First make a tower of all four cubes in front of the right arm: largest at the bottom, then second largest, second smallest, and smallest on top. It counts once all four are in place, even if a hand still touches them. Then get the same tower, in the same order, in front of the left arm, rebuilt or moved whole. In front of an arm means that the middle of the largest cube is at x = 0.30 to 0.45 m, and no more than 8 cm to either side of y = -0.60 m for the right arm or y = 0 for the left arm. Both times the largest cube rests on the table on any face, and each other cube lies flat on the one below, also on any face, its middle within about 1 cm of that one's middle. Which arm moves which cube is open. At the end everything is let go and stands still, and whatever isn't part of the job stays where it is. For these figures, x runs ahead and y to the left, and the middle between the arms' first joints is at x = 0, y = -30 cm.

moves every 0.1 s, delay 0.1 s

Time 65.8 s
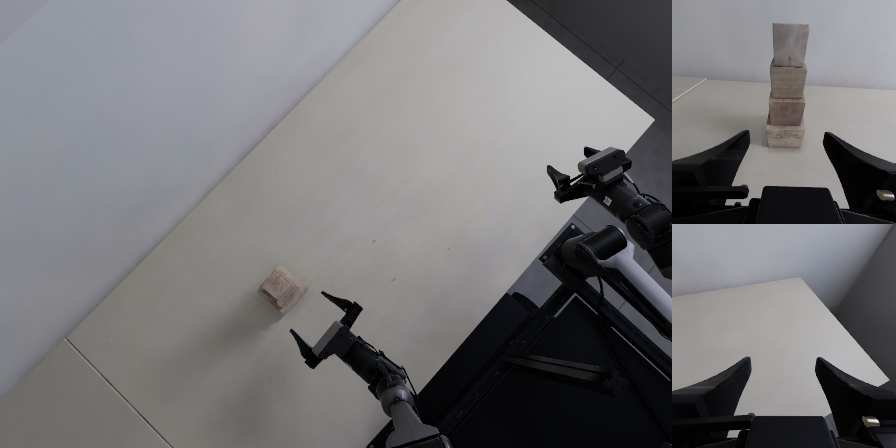C579 R615778333467564570589497545083 L480799259431539561565498576099

L503505496497500499500
L503504497
L503504498
L502503498
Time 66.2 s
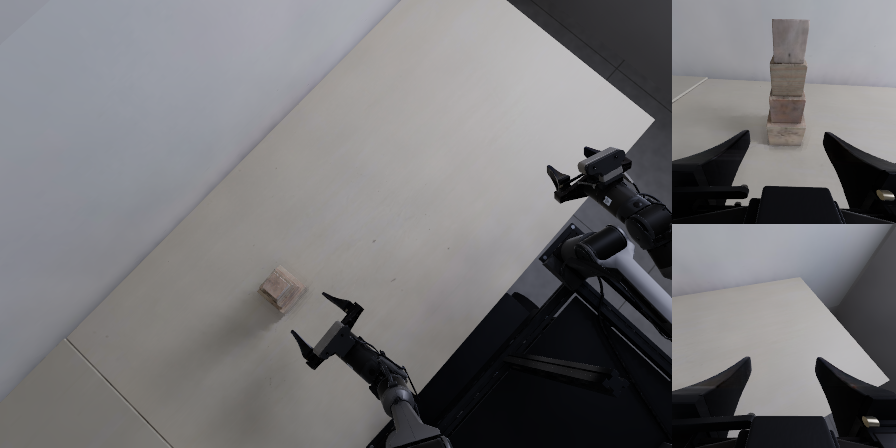C579 R615778333467564570589497545083 L481800258431540560565499576099

hold
hold
hold
hold
